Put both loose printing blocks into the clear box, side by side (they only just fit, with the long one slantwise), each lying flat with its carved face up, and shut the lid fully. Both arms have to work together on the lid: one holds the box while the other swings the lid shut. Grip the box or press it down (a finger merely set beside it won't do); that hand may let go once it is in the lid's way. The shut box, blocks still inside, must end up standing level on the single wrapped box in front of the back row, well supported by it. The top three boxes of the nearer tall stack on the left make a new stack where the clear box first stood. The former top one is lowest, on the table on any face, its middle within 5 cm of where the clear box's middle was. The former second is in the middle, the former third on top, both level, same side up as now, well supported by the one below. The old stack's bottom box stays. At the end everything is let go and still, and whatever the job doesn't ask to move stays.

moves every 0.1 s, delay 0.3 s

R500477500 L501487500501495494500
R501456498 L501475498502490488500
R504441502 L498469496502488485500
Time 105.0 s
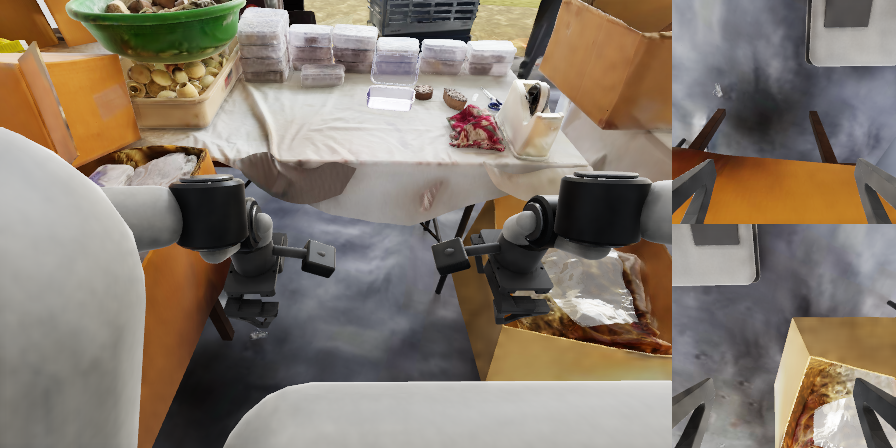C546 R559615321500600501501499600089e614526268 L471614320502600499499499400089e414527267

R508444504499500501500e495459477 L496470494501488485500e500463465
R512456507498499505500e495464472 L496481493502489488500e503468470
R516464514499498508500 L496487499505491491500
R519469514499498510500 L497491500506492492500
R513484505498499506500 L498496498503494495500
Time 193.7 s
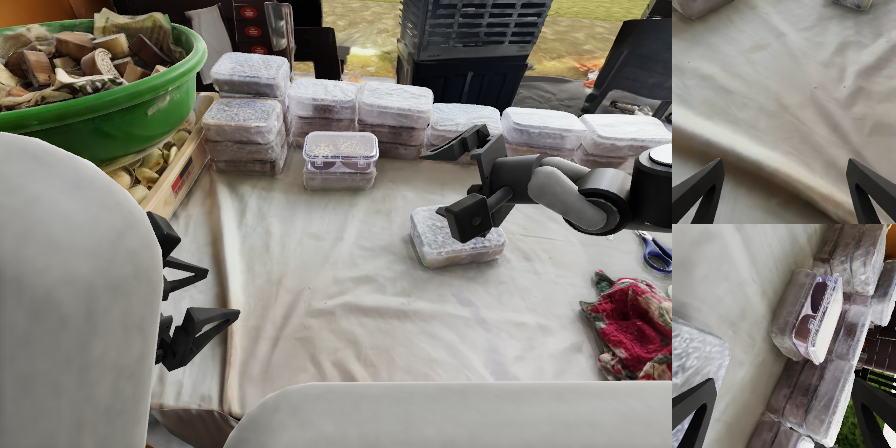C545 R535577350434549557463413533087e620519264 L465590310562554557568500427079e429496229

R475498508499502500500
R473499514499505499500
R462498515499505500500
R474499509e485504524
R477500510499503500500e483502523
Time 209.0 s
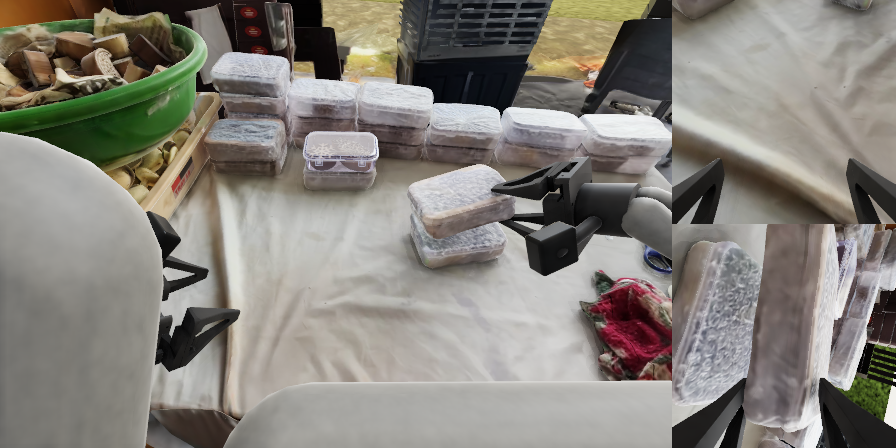C545 R556578339439549562466413535044e616507245 L465590310562554557568500427079e429495229

R502496502
R502496502
R502496502
R502496502
R501498501
hold
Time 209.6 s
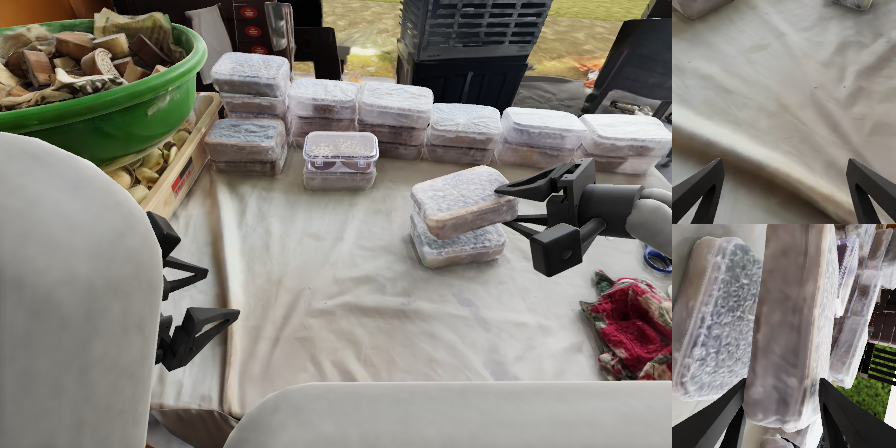C545 R557578339439549562466413535044e616507245 L465590310562554557568500427079e429495229

hold
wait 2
R501502500501499501490
R501504500
R502507500501500501490
R499507500502500502490
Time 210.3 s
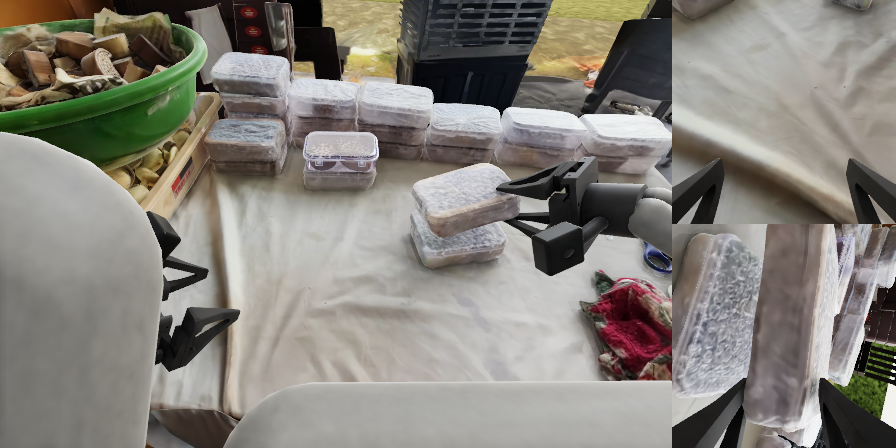C545 R558577340439548563467412534044e616507245 L465590310562554557568500427079e429495229

R498507499
R500508499
R500507500500500501490
R500508500
R499508500
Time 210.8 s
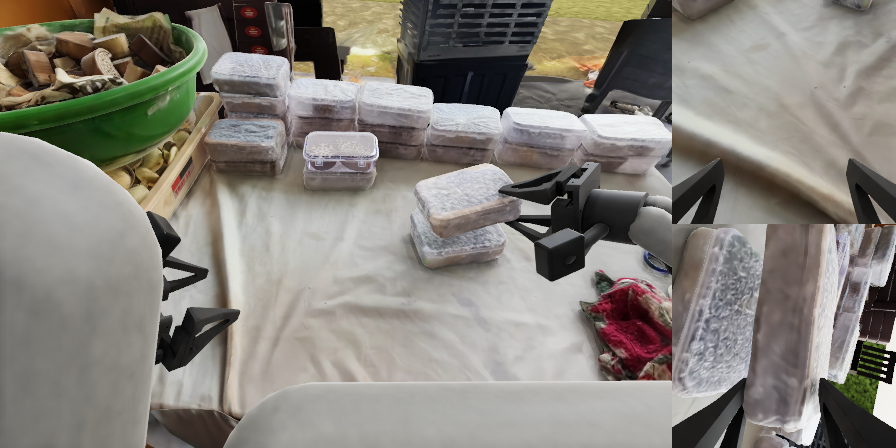C545 R559578340437544564469410531044e616508246 L465590310562554557568500427079e429495229

R499508499
R499508500
R499508500
R499507500
R499507499
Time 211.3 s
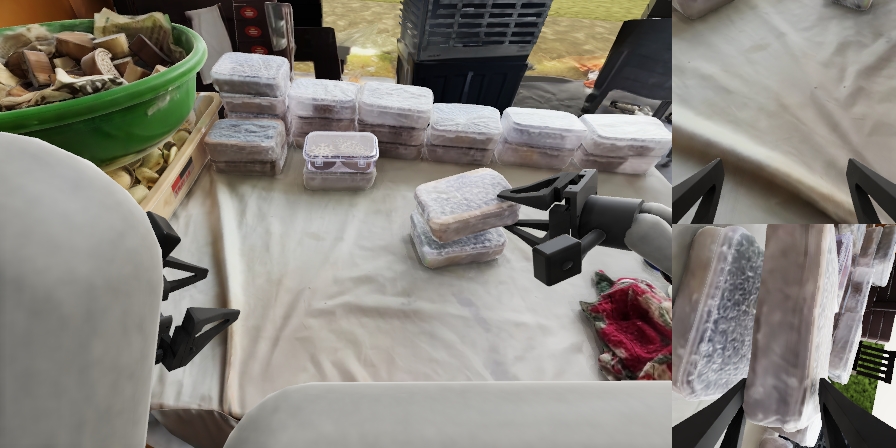C545 R559581340437543565470410530044e617508248 L465590310562554557568500427079e429495229

R499508499
R499508499
R499507500
R499505500
R498504500
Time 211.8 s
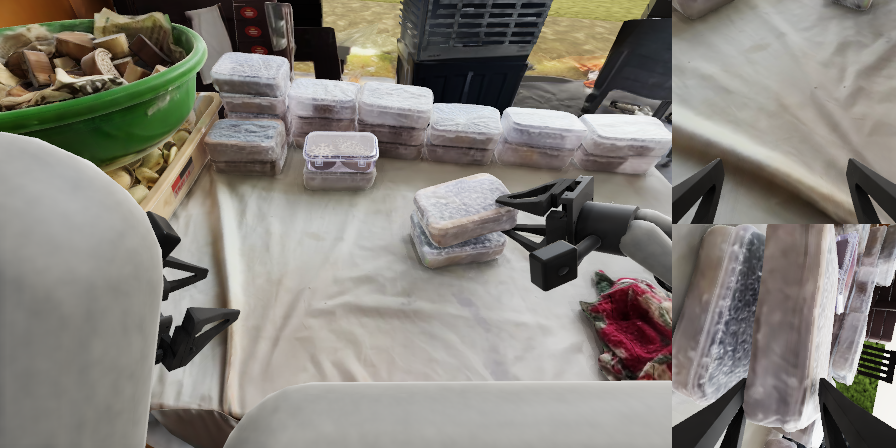C545 R559583340437543565470410530044e617509249 L465590310562554557568500427079e429495229

R498503499
R498502499
R499502499
R500502500
R499502500
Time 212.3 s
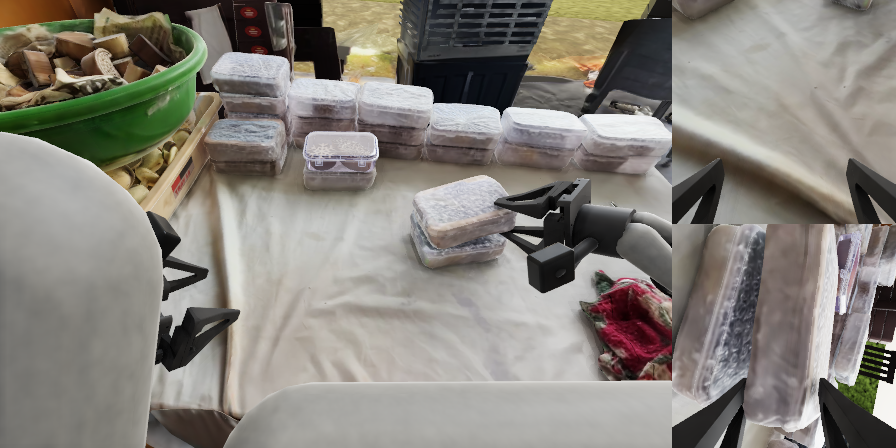C545 R559584340437543565470410530044e617510250 L465590310562554557568500427079e429495229

R499502500
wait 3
R500501500501500500515
R500501500501500500515
R500501500500500500514
hold
hold
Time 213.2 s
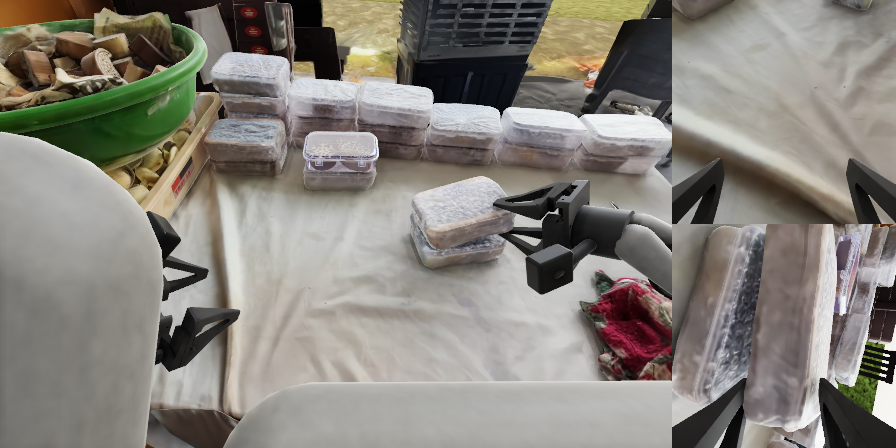C545 R559584340437543565470410530044e617510250 L465590310562554557568500427079e429495229

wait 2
R505501494
R510500489
R514499485
R515496485
R519486482
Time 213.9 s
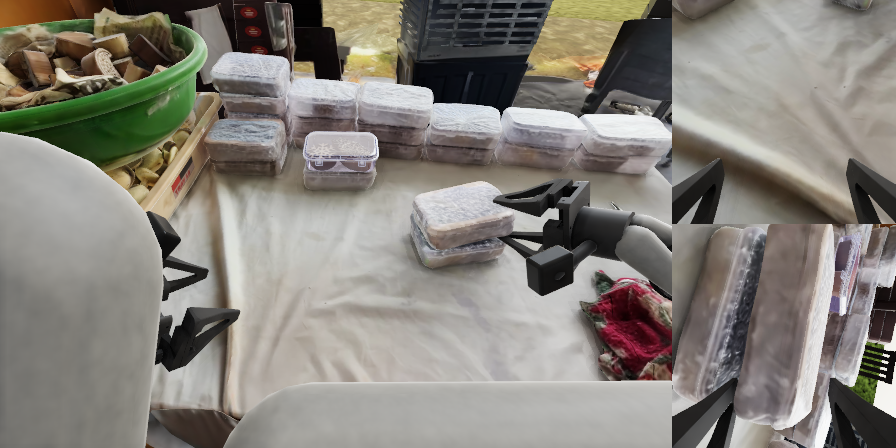C545 R559584340437543565470410530057e617510250 L465590310562554557568500427079e429495229

R523478478
R517461486501500500514
R506449495501500500514
R494442505502500500525
R488445507501501499519
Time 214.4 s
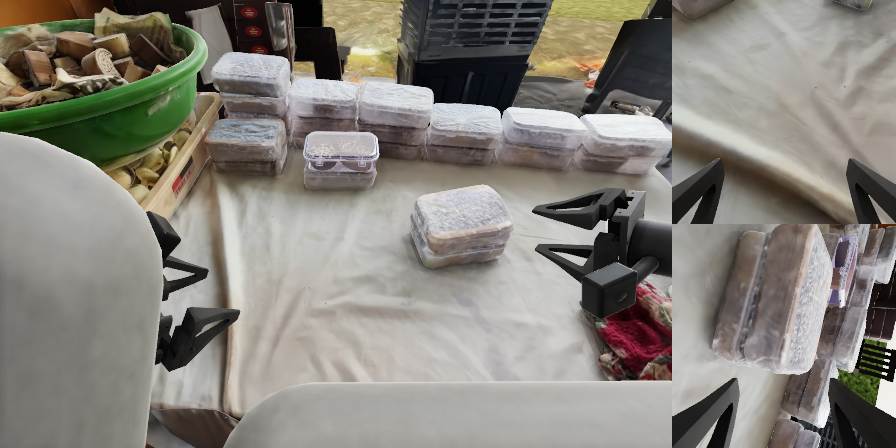C545 R568581331437543564470410531057e615506239 L465590310562554557568500427079e429495229

R477469510500502499511
R470489514500504499500
R467503515498504499500
R465506514498503500500
R466509514498503500500
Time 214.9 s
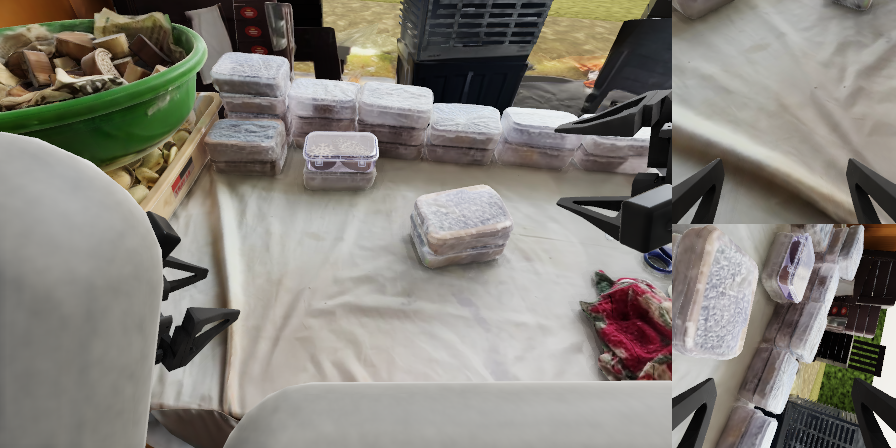C545 R563557333439543567470410530087e612503226 L465590310562554557568500427079e429495229

R464513513497502500500
R476509507
R476508507498501500500
R474509513499503499500
R463511513498502499500
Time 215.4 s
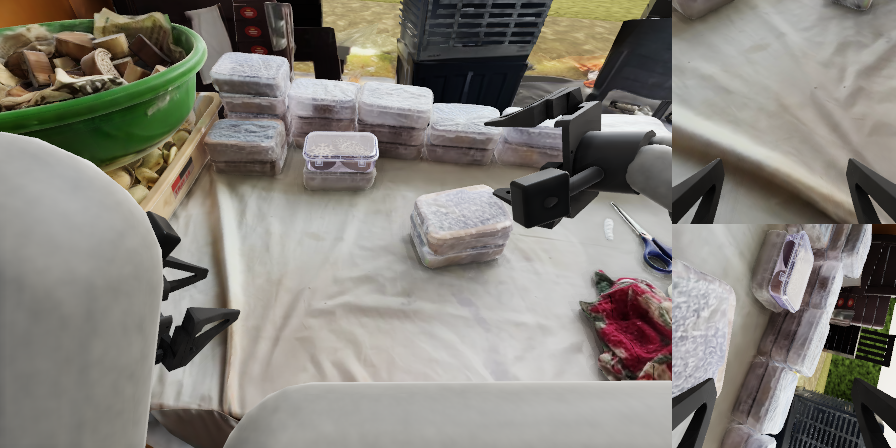C545 R549560341444544570471410534087e614504237 L465590310562554557568500427079e429495229

R474507506e495497529
R476507507498501500500e491496530
R473503516501502499500
R463503518501501500500
R476506507
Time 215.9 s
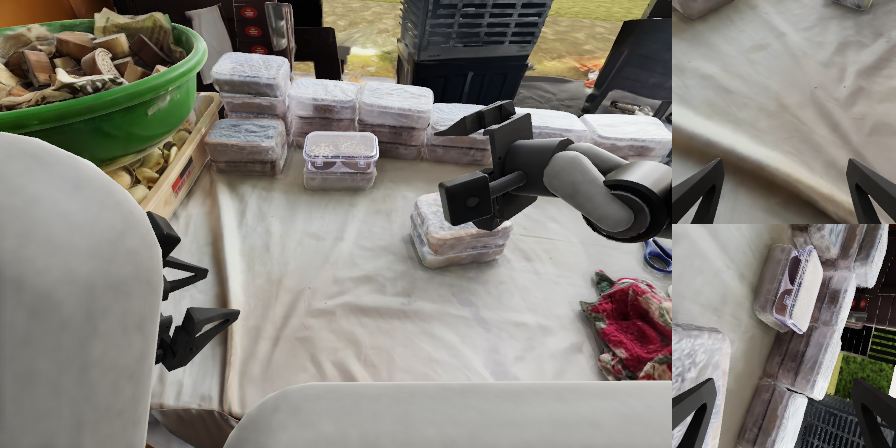C545 R537566345447548570472412539087e615505252 L465590310562554557568500427079e429495229

R478508507499501500500
R475508514500504499500
R463510515499503500500e479509548
R475508507e484504529
R478506509500501500500
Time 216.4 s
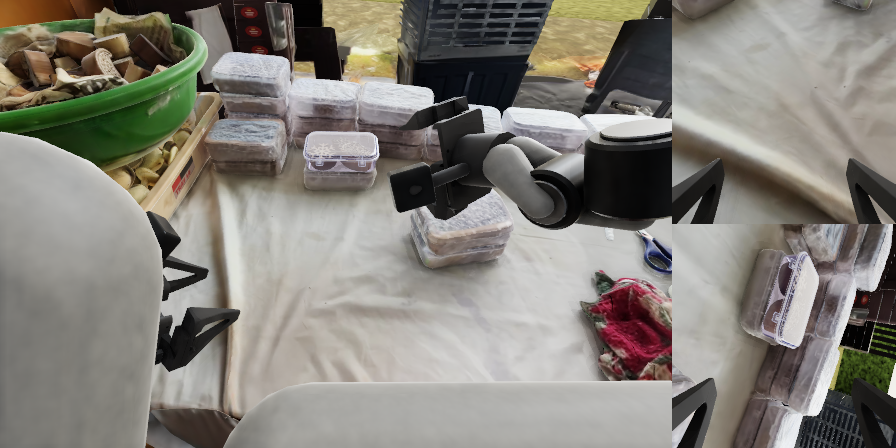C545 R526567351451549572472413540087e611507268 L465590310562554557568500427079e429495229

R475506514500503499500
R464508515499502500500
R475508506
R478509507498502500500
R475510513499504499500
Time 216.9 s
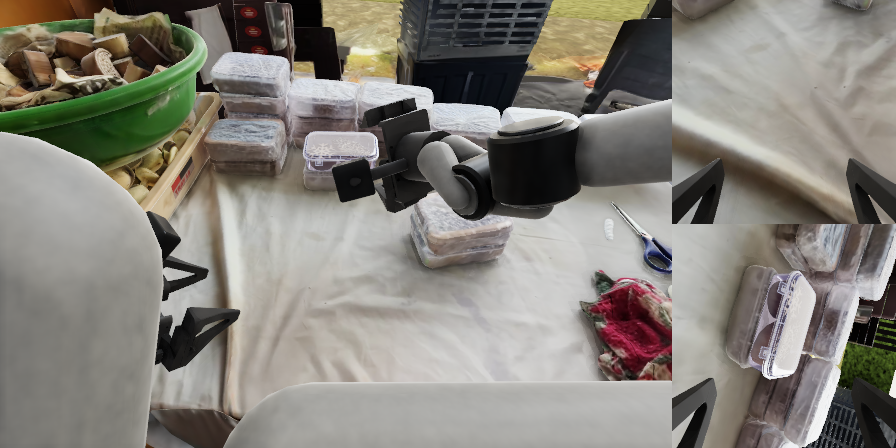C545 R511571359455550574474413542087e601512287 L465590310562554557568500427079e429495229

R465511515499503500500
R476508505
R478508507498501500500
R475510512498503499500e476520519
R465512514498503499500e468524522
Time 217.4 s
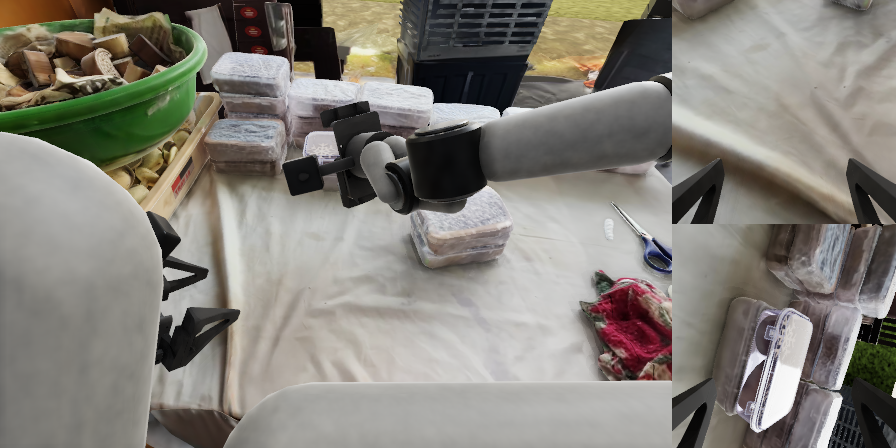C545 R498575364458550576476414544087e590519300 L465590310562554557568500427079e429495228

R476509505
R478508507498501500500
R475508513499503499500
R466510516499504499500
R475506505
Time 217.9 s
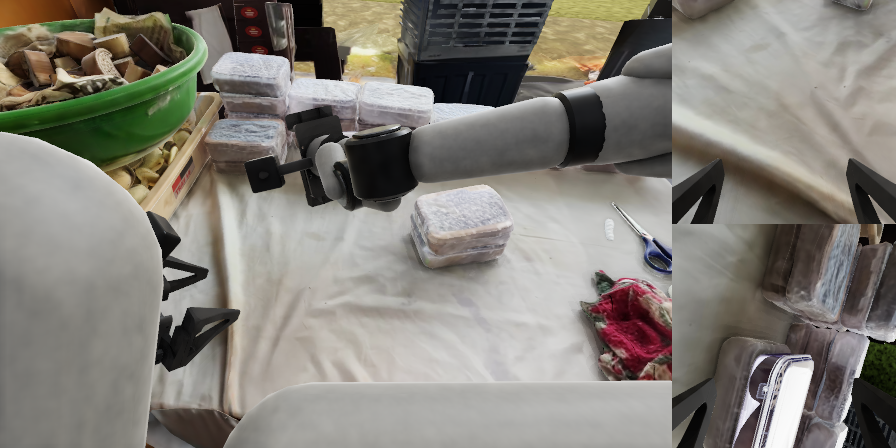C545 R488579369461552576477415547087e579526307 L465590310562554557568500427079e429495228

R476505507499501500500
R475508513499503500500
R467510517498504500500
R476507506
R482505509
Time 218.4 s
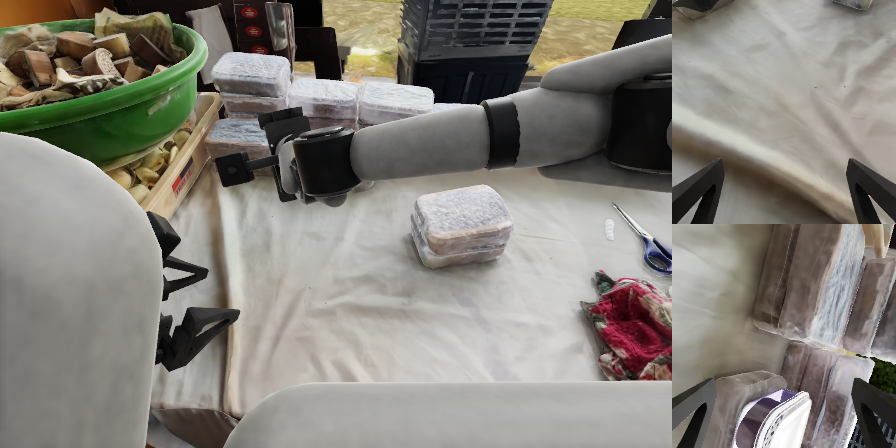C545 R477582375466554577478416549087e567531311 L465590310562554557568500427079e429495228

R486506515
R488507518
R488505508
R491504506
R493504508
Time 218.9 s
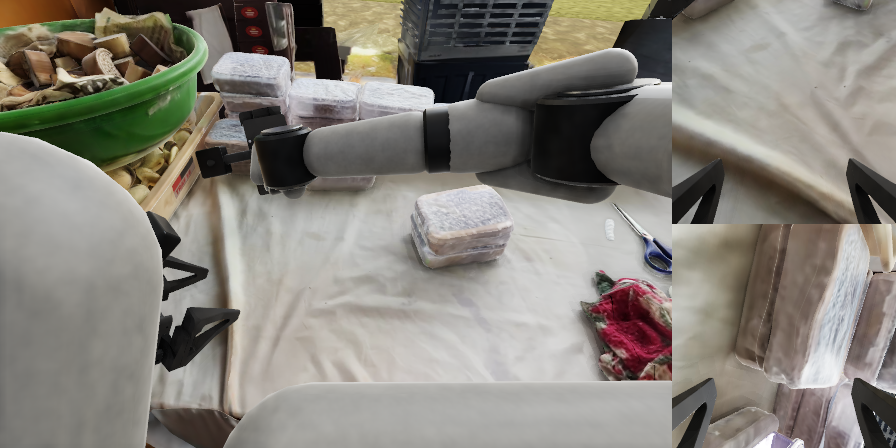C545 R468586383470555578480417551087e554535313 L465590310562554557568500427079e429495228

R495503510
R495503507
R495502505
R496502504
R497502504
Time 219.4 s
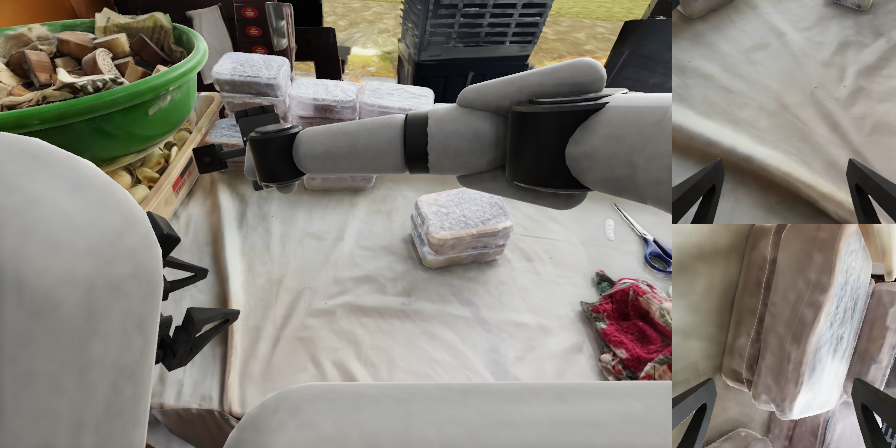C545 R464588389470555578480417551087e549536312 L465590310562554557568500427079e429495228

R497502504
R497502504
R496501503
R497501501
R498501499
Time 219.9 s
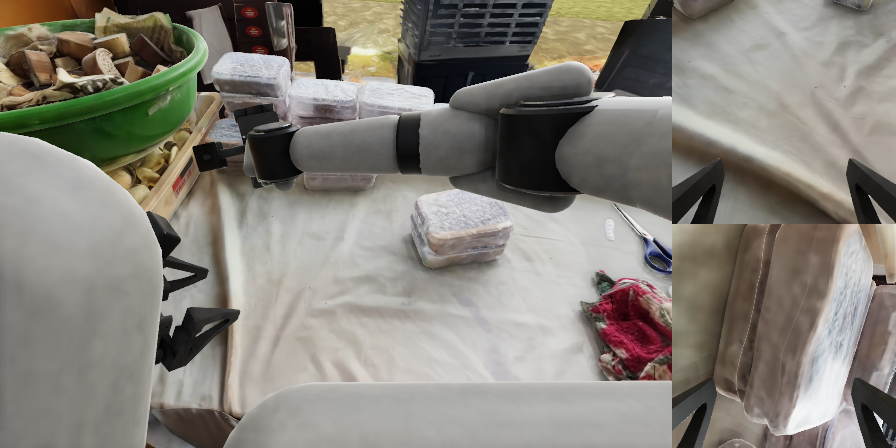C545 R463588391470555578480417551087e547537312 L465590310562554557568500427079e429495228

hold
hold
R499504499
R499507498
R498508496
R498508496
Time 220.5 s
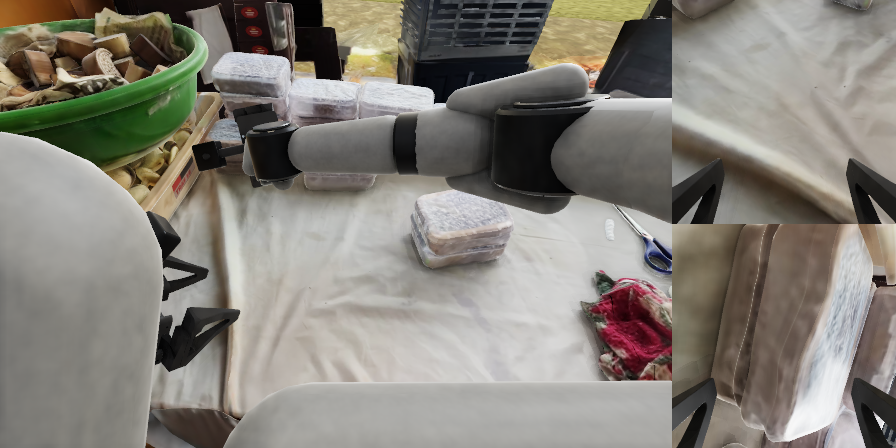C545 R463589392470555578480417551087e546537312 L465590310562554557568500427079e429495228

R499509497
R500508499
R502508500
R503509499
R503510498
